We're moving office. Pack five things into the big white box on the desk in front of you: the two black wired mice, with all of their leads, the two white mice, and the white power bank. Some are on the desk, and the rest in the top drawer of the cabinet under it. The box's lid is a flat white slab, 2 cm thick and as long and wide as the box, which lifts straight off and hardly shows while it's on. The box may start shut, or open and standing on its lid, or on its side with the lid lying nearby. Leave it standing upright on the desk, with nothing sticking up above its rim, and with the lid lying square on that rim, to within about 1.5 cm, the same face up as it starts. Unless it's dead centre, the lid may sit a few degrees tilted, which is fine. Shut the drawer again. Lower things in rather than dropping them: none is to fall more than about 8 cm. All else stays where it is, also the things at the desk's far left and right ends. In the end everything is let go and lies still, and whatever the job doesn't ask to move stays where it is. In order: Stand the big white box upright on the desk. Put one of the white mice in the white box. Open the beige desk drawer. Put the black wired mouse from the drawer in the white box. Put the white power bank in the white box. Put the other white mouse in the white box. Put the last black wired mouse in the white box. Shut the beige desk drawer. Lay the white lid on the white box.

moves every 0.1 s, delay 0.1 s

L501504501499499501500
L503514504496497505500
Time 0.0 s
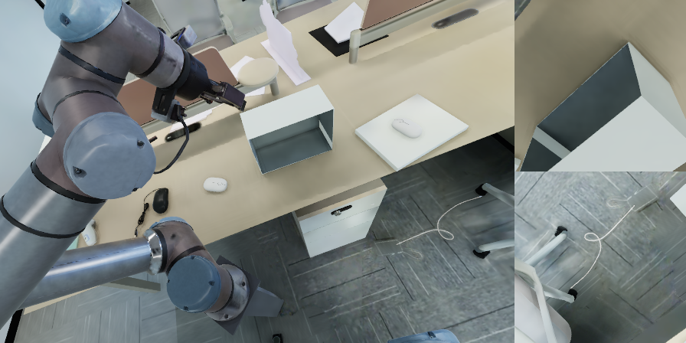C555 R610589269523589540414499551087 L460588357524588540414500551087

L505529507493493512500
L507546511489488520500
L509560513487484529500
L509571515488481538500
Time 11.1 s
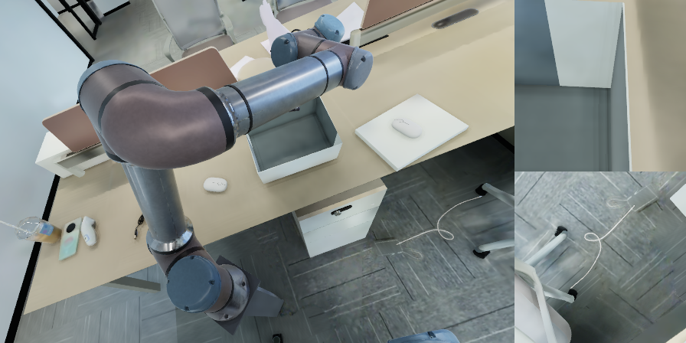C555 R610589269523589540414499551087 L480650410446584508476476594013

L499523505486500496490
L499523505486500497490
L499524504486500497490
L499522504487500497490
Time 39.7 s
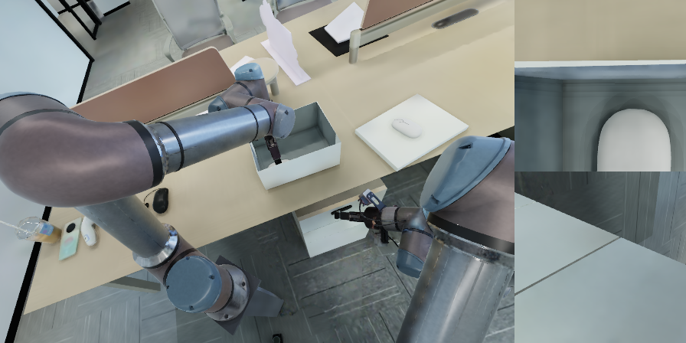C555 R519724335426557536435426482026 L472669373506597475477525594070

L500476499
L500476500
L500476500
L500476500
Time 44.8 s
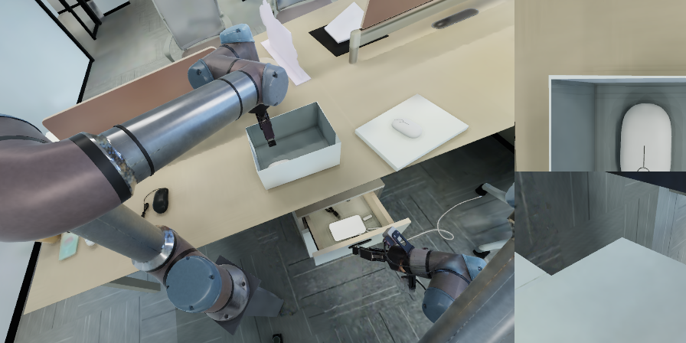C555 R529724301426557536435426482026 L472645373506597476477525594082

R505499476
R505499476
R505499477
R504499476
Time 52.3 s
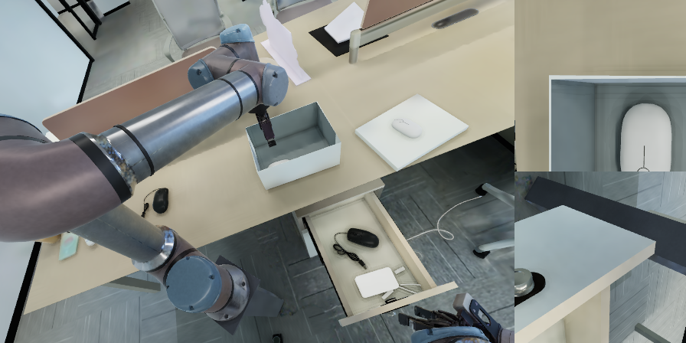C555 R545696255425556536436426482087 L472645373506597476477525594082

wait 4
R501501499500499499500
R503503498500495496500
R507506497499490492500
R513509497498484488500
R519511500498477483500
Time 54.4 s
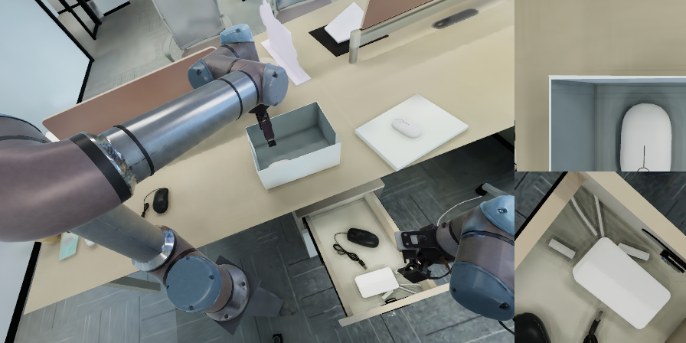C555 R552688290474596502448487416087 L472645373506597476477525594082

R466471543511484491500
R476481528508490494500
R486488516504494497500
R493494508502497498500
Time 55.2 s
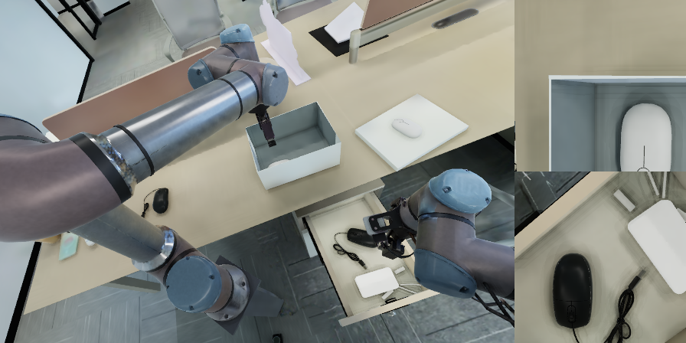C555 R543681301481598508460500408087 L472645373506597476477525594082

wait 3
R500505502
R501518509
R501537518
R501560526
R499581530
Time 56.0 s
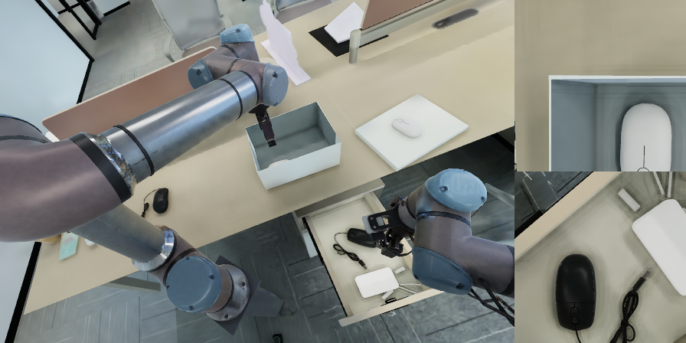C555 R543686304481598508460500409087 L472645373506597476477525594082

R496598530
R492607525
R490607517
R488597509
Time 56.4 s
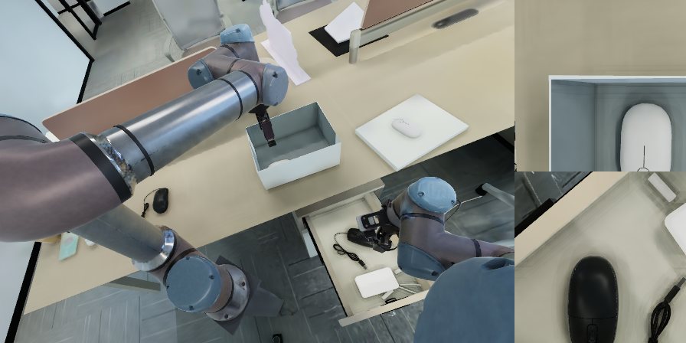C555 R543709311481598508460500409087 L472645373506597476477525594082

R490576503
R492551500
R495531499
R497516499
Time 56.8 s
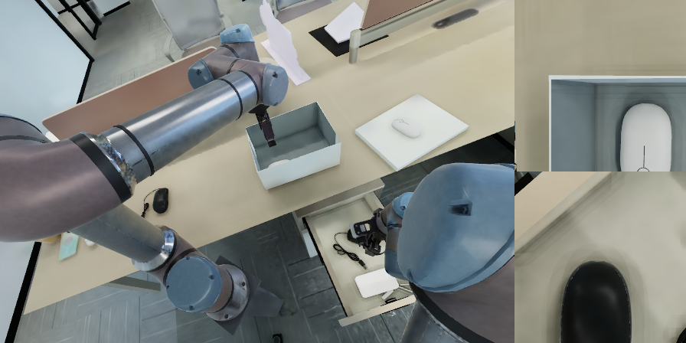C555 R540726312481598508460500409087 L472645373506597476477525594082

R498508499
R499504500
hold
hold
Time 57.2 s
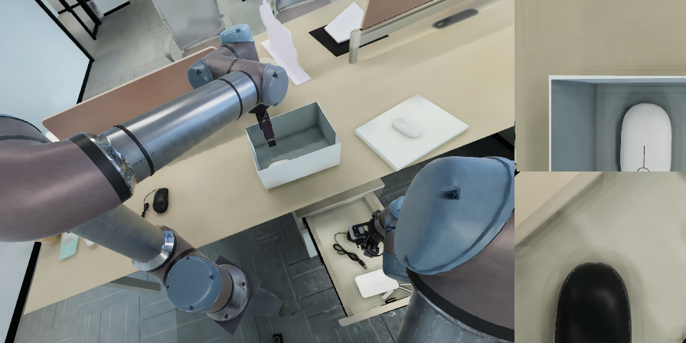C555 R540728312481598508460500409087 L472645373506597476477525594082

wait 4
L494502503500498500500
L479506510501492501500
L455513519502484502500
L425521528503473503500
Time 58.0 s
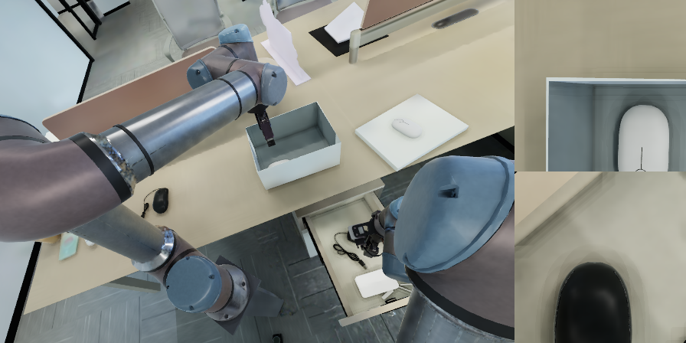C555 R540728312481598508460500409087 L470646374507597476474525593082

L394529533504463505500
L364535532505453506500
L387529523504461505500
L369532515505456506500
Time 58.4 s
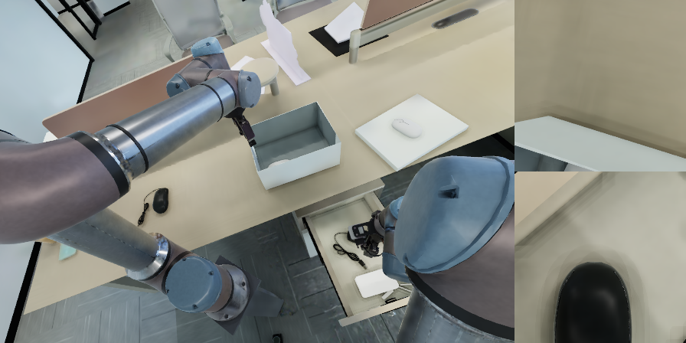C555 R540728312481598508460500409087 L444653383510598482445520581082

L354535502505451507500
L381528498504460506500
L363531485504454507500
L399523484503466506500
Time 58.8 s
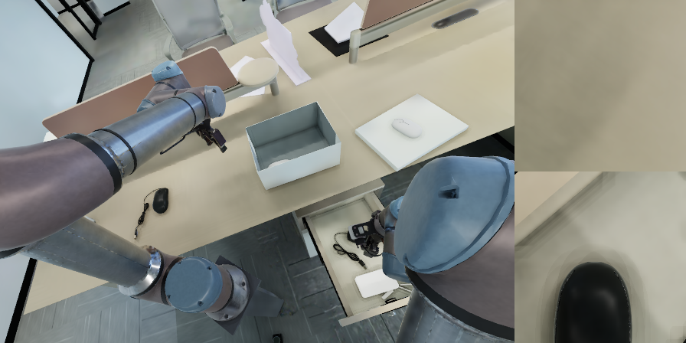C555 R540728312481598508460500409087 L413660384510599490419514557082

L382526471503459507500
L370529456503454507500
L394524461502462506500
L388525448503458506500
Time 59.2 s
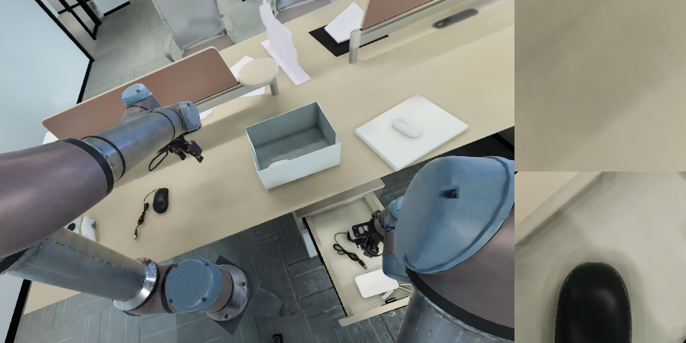C555 R540728312481598508460500409087 L384666378507600495404508527082

L392525439502458506500
L396524433502458506500
L408521434502462506500
L431516445501470505500
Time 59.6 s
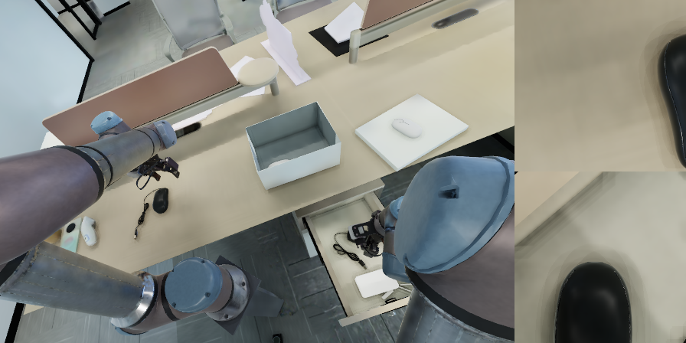C555 R540728312481598508460500409087 L359672364503600499400503493082

L455511462501480503500
L474507477500488502500
L487504488500494501500
L494502494
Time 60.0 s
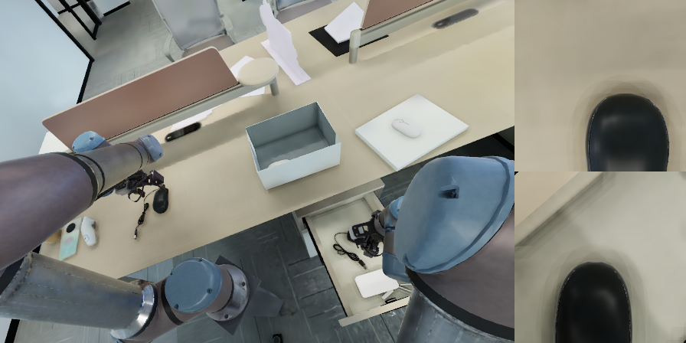C555 R540728312481598508460500409087 L349674355500600500403500478082

L497501497
L499501498
hold
hold
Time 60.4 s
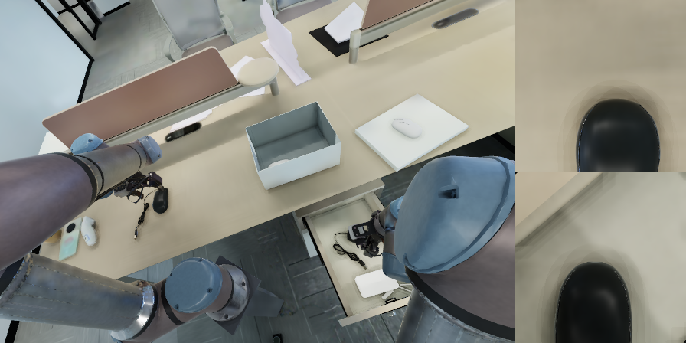C555 R540728312481598508460500409087 L348674355500600500403500477082

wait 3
R499504502499499496500
R498508504497497492500
R498512507495496488500
R497515509494495485500
R497517509494495485495
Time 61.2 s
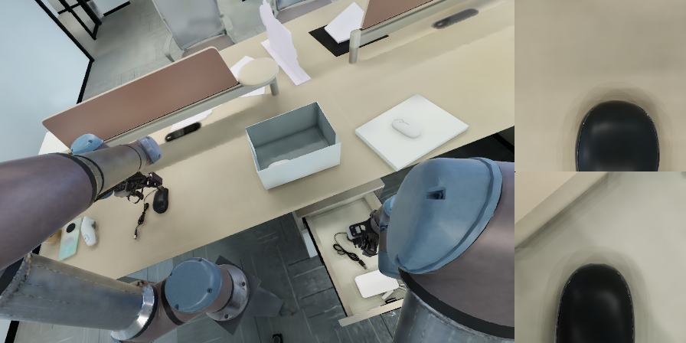C555 R540730313488599505462500408087 L348675354500600500403500476082

R497518508495495486495
R498519506496496490495
R499520504498497493490
R499520503499499496500
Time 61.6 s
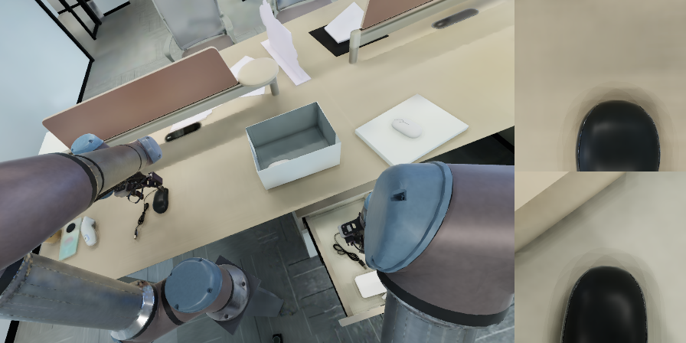C555 R539735315498600500465500406082 L348675354500600500403500476082

R500521502
R500520501
R500520501500500500504
R500515501500500500460
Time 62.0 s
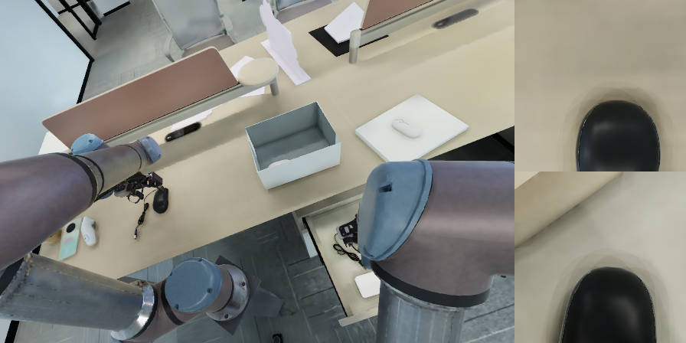C555 R539740315500600500466500406077 L348675354500600500403500476082

R500510501500500500460
R500505501500500500460
R500502501500500500460
R500501501500500500460
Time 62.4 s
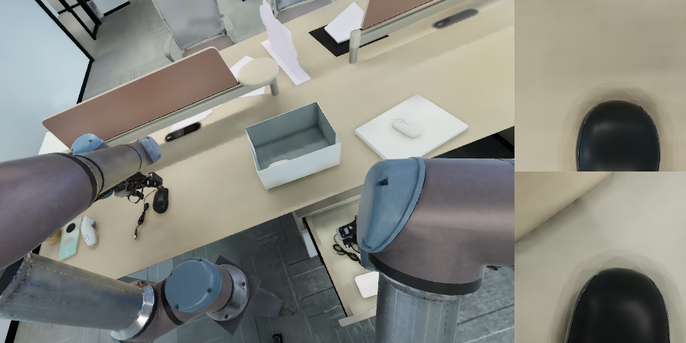C555 R539742315500600500466500406060 L348675354500600500403500476082

R500501500500500500460
R500501500500500500460
R500501499500500500460
hold
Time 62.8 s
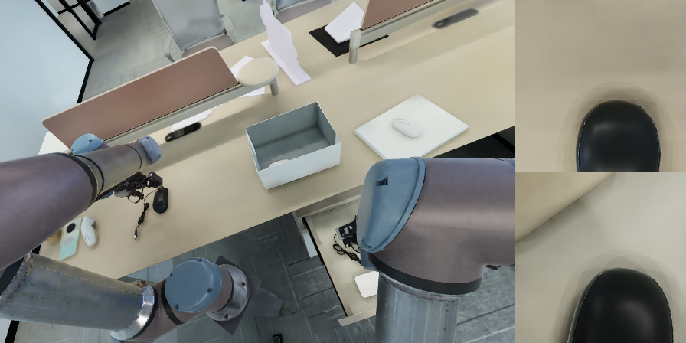C555 R539742316500600501466500406060 L348675354500600500403500476082

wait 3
R500495499
R500490498
R500485497
R501481496
R502479494
R503479492
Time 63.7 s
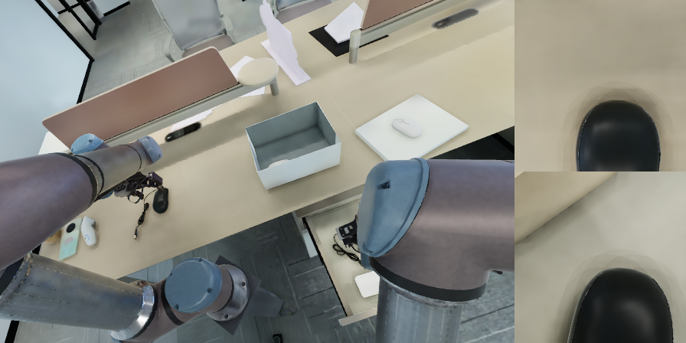C555 R539739315500600500466500406060 L348675354500600500403500477082

R503479491
R503480490
R503485493
R502489495
